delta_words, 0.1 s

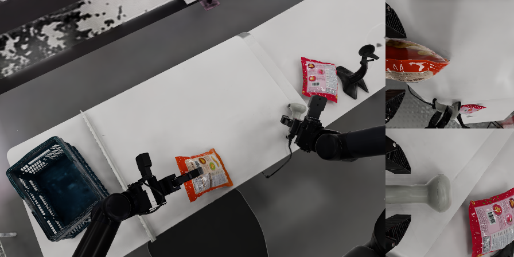R 419 1022 377, 16 84 51, 95 0 -31, 62. L 11 978 157, 72 57 39, 56 -82 16, 77. Camera 1068, 0 95 32, 100 0 0

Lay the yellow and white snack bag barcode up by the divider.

R right 3 down 4 away 2 tipaway 0 close 10 L left 23 down 16 near 7 tipnear 1 tipleft 2 open 3
